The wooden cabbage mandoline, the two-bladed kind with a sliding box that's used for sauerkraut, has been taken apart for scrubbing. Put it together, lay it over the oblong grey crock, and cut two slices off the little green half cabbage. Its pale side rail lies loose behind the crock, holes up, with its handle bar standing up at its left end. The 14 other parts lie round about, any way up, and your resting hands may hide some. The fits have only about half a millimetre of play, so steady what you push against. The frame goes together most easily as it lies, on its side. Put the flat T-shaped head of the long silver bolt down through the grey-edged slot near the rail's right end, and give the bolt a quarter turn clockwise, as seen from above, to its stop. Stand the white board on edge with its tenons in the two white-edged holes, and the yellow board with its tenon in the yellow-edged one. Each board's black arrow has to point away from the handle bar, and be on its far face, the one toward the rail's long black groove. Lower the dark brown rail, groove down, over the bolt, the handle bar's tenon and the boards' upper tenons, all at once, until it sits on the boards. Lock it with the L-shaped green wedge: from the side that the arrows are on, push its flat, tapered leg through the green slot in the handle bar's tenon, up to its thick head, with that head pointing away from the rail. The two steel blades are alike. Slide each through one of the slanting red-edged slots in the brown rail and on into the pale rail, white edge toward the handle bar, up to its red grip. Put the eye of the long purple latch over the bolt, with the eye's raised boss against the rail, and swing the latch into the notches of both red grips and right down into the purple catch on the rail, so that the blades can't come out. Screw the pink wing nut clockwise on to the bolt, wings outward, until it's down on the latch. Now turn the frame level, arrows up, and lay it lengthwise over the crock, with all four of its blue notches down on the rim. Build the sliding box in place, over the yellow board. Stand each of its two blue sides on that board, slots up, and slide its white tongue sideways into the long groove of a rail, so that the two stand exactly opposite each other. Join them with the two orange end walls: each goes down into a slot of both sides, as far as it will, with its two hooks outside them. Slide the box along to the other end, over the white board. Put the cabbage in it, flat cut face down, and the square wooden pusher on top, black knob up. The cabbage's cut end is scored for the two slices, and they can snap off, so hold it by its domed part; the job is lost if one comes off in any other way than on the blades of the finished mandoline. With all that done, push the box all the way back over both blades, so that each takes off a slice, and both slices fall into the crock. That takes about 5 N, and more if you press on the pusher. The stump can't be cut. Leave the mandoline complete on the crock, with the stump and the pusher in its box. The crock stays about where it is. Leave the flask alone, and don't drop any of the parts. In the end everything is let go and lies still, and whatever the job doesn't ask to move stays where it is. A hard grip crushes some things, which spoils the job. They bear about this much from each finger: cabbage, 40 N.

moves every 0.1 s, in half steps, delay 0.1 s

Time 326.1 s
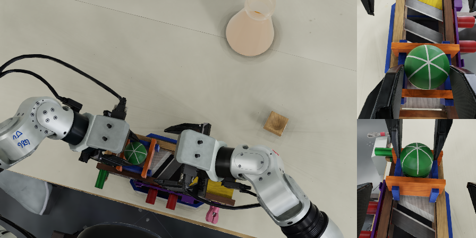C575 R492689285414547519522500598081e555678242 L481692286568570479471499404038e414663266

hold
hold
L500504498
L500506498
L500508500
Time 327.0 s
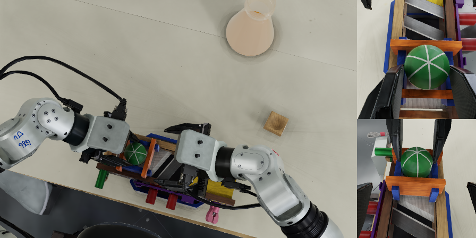C575 R492689285414547519522500598081e555678242 L481694286568570479471499404038e413663266

L502506500
L500504500
hold
hold
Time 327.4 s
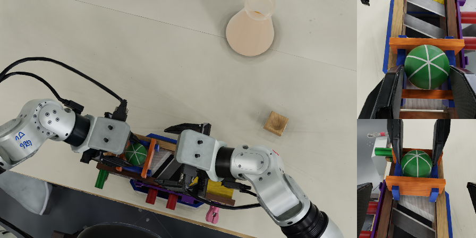C575 R492689285414547519522500598081e555678242 L481695286568570479471499404038e414664266

hold
hold
R520488506496504493500 L500500500498500500514
R540476514495506485500 L500500500498500500509
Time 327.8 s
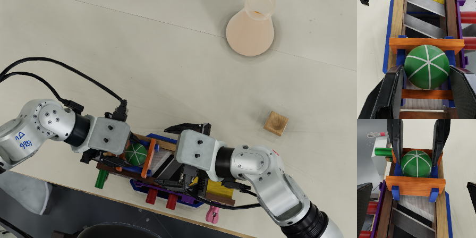C575 R492688285414547519522500598081e555677242 L481695286568570479471499404040e413664266

R584490527487512470500 L492492502
R617514538483516459500 L486484503
R634540545481520451473 L475472505
R637552546481518451473 L469462509
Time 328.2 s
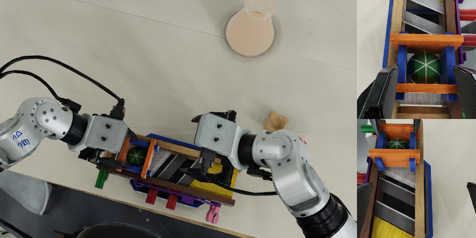C575 R506687289425563520527502596076e558669243 L479695287568570478471498404047e413663266

R632560543482518453485 L479468507
R632564541484518452500 L493482504
R631570539484518452500 L500492500
R631572539484518452500 L500494502
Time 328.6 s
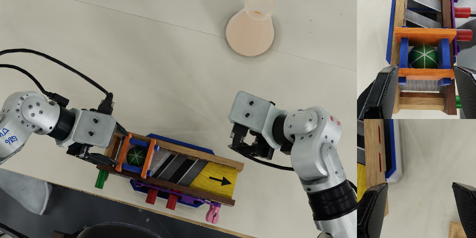C575 R527696297447583519537503593055e557663246 L476691288568570478471498404047e412661264

R620576535484516454500 L500494502
R615578530484514456500 L500494502
R585568523489510468500e468504540 L500496500
R562558513493508477500
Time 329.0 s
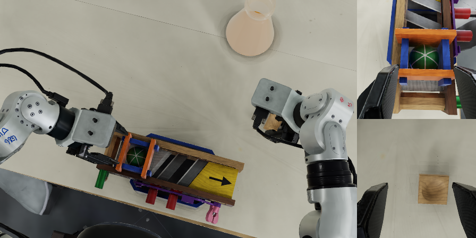C575 R545709304469594514545501589055e552664252 L476690288568570478471498404047e412661264

R536534505497504486500
R516514501499502494500
R510500500
R506498501
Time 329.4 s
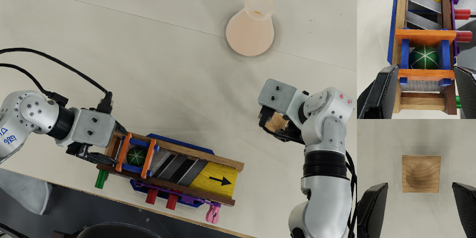C575 R550715305476596513547500588055e549665256 L476690288568570478471499404047e412661264

R506498501
R504498501
hold
hold
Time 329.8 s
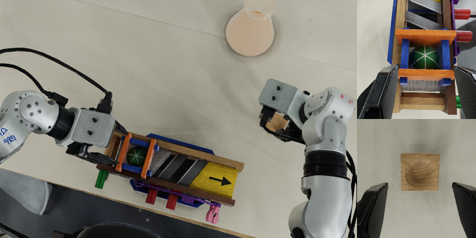C575 R551715305477596512547500588055e549665256 L476690288568570478471499404047e412661264

R498512502
R497524503500502498500
R495530503
R498532498
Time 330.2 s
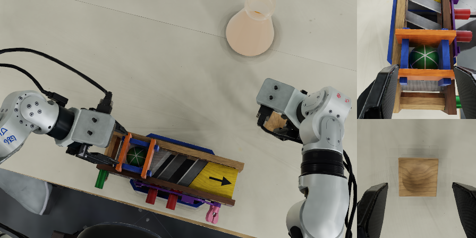C575 R550717306477596513547499588055e548666256 L476690288568570478471498404047e412661264

R500528498
R502518498
R502516498
R502520498
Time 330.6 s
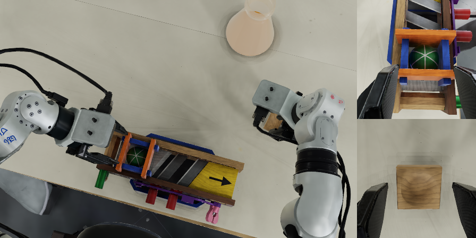C575 R549720306477596513548499588055e547668257 L476690288568570478471498404047e412661264

R501520496
R501520496
R501518496
R503514495498500498460
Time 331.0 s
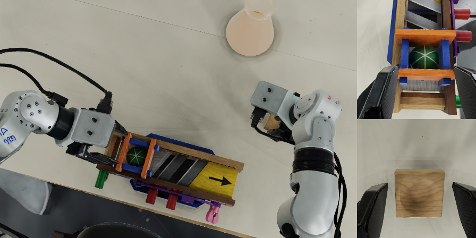C575 R548723307477596513548499588055e546669258 L476690288568570478471498404047e412661264

R503510495498500498460
R503508495498500498460
R503508495498500498464
R503508495498500498464
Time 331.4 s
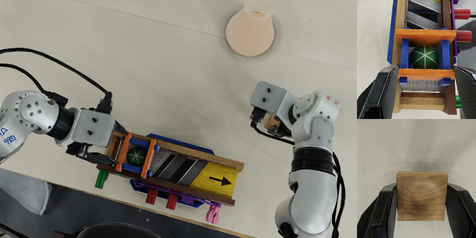C575 R548723307477596513547499588037e545669258 L476690288568570478471498404047e412661264

R503508495498500498464
R503508495
R503508495
R503508495
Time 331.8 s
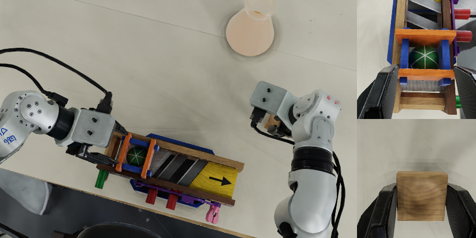C575 R548723307477596513547499588037e545669258 L476690288568570478471498404047e412661264

R503506495
R503508495
R503508495
R503506495
R503508495
R503508495
R503508495
R503506495
R503506495
R503508495
R503496493 L515488505491498496500
R503484493 L531478510482498492500
R487470497510498508490 L536470523464492477500
R478460501522494516490 L530474534450486468500
R448440507542486532490 L524472544444482461495
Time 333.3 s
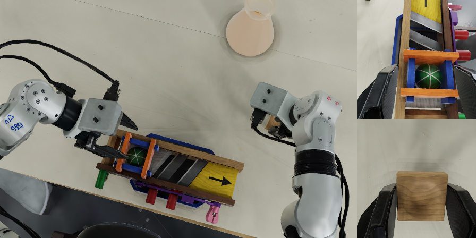C575 R548721306477596515547497588037e548668255 L481686290575560471472489405047e416664268

R425422512554478542490 L522470546446482457495
R417408512564474548490 L520470545448482456495
R411400515568472549490 L518468547449482454495
R416394516570474548490 L518462547449482454500
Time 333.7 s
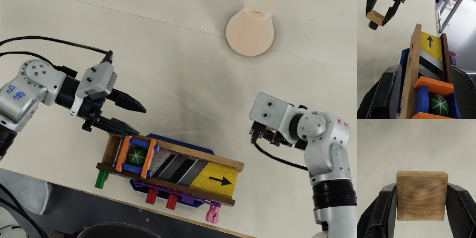C575 R539712306454581537540481590037e557669244 L486682298590528466477464410040e421670273

R421390515570476548490 L516462546449482452500
R425388514570476548490 L516462544449482452500
R429386511570476548490 L514460544451482451500
R430390507568476549490 L515458542455480454500
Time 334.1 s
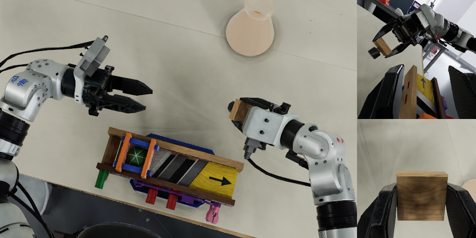C575 R525697308430547553535459584037e558673238 L489677306596492474474444421038e426676275

R431392505568478549490 L514458536458480456500
R435394504567478547490 L516458519470484466500
R441398502567480547490 L516456507482486475500
R447406499564482541490 L513466495493494485500
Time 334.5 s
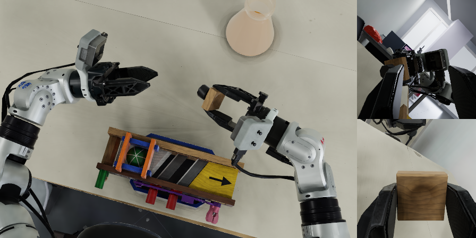C575 R511681309414504551539440570037e554681241 L491672313594466493471433432038e429682274

R451412498560484540490 L510476490498500492500e507518494
R465430497548488531490 L509484492e510514498
R475450497536490523490 L507492492
R491470498521496512490 L507494492
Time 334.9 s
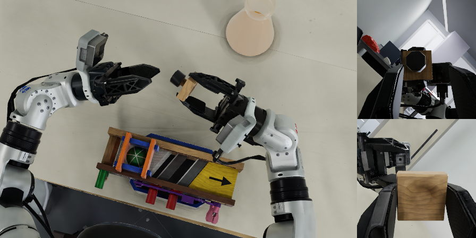C575 R501668310413469538548430554037e544686249 L491669313592462497470432433038e429685273

R497484497511498506490 L509496492
R505488497507500503490 L509496492
R502488498 L505498495
R501488496 L503500497
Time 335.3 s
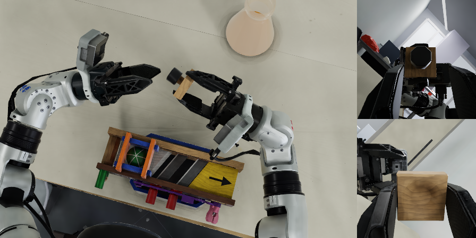C575 R500667310413465535549429550037e542686251 L492668312592462496469433433038e429685273

R501488496
R501490496
R502494500
R502496500
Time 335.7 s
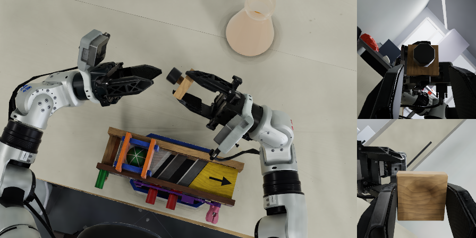C575 R500666309413464535549428549037e542686252 L492668312592462495469433433038e430685273

hold
hold
hold
L514494499500504500500
L526488498500506502500
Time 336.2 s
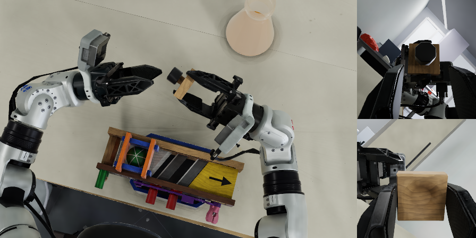C575 R501666309414463534550428549037e542686252 L492668312592462495468433433038e430684273

L523492501
L519498502
L519498502
L520494500
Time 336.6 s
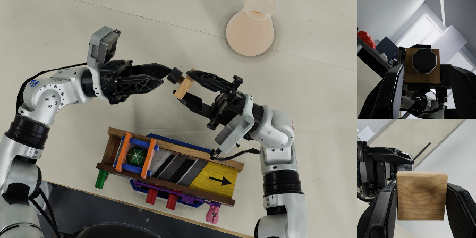C575 R501666309414463534550428549037e542686252 L497666312593463492468433433038e432684275

L518490498
L514492499
L514492499
L514492499
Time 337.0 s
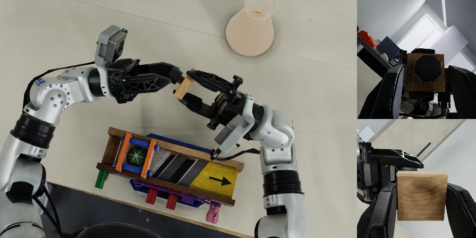C575 R501666309414463534550428549037e542686252 L500665312593463493468433433038e434684275

L514492499
L508494498500500498462
L504496499500500498462
L500496500500500500477
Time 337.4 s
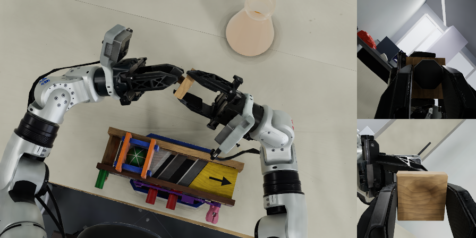C575 R501666310414463535550428549037e542686252 L501665311593463492468433434022e435684276

L500498500500500500479
L500498500500500500479e508508498
L500498500500500500479e508508498
hold
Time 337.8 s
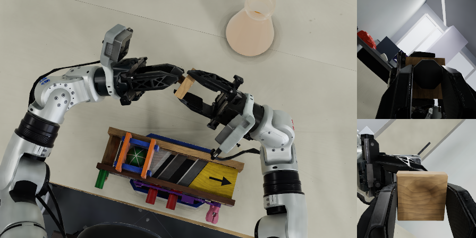C575 R501665310414463535550429549037e542686252 L502664311593463492468433434022e435684276

hold
hold
R498502498500500498516
R498502498500500498516
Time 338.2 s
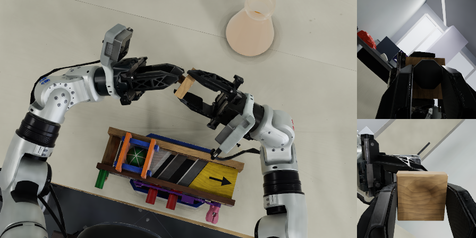C575 R501665310414463535550429549038e542686252 L502664311593463492468433434022e436684276

R507506496498500498513
R522512495
R539518490 L494508491510504510490
R550518485 L490514482519508520490
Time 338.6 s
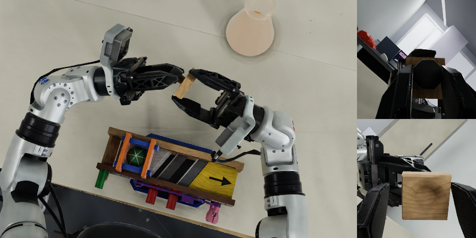C575 R501666308413464533549428550052e542686251 L501664311593464492468433433022e435684276

R547524482490502502500 L483528467535514538490
R540534477480498502500 L479532458545518546490
R523538473462490494500 L476540454550520553490
R508540472448484487500 L474542455551520555490
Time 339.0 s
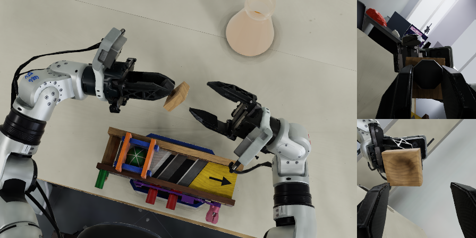C575 R508671305413467535548432556052e546687246 L498668306597487479475442422022e431679276

R496540470440478480500 L474542455551520555490
R488538472438476479500 L472542455551520555490
R486538472438476477500 L470542457551520555490
R484536473437476475500 L469544460551520555490
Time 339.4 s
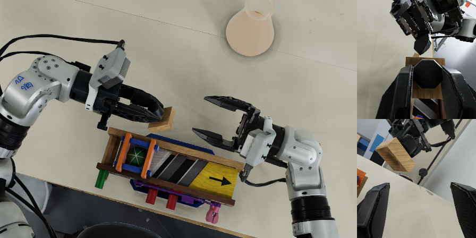C575 R508678299405490530531450581052e553683241 L493675297591527469480462410022e425671276

R482534471439476474500 L469544462551518555490
R481534469439478474500 L467544462551518555490
R479532468444478475500 L469542468548516551490
R479530468446478477500 L468540474545512548490
